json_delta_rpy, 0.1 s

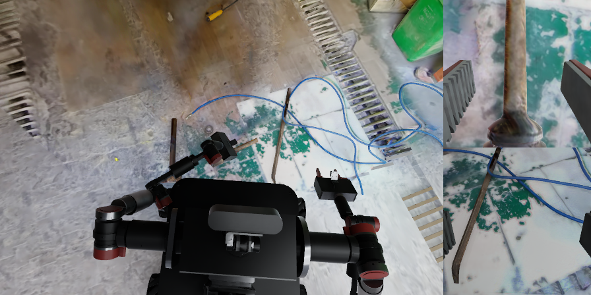R 308 -397 328, 77 1 -64, 0 -100 -2, 70. L 464 6 110, 26 -44 -86, -85 -52 0, 50. Camera 11 49 1519, 30 1 -95, 6 -100 1

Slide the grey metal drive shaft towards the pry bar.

{"left": {"position": {"x": -0.3, "y": 1.2, "z": 6.0}, "grip": 0.71}}
